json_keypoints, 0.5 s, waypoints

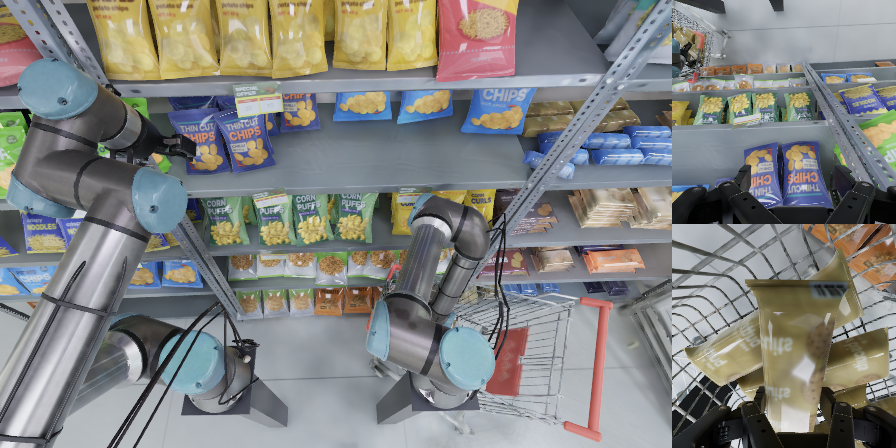R 292 -344 -666, -36 -17 -92, 58 -81 -8, 60. L 366 331 309, 45 -2 -89, 2 100 -1, 88. Camera -160 -4 877, 53 -1 -85, -2 -100 1
{"right": {"points": [334.8, -323.4, -555.4, 269.0, -311.3, -662.7, 315.1, -375.9, -668.7]}, "left": {"points": [311.6, 333.0, 415.8, 367.5, 384.6, 308.5, 364.9, 277.0, 309.4]}}

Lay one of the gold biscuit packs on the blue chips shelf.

{"right": {"points": [335.2, -321.7, -565.7, 269.6, -309.7, -673.1, 315.5, -374.2, -679.0]}}
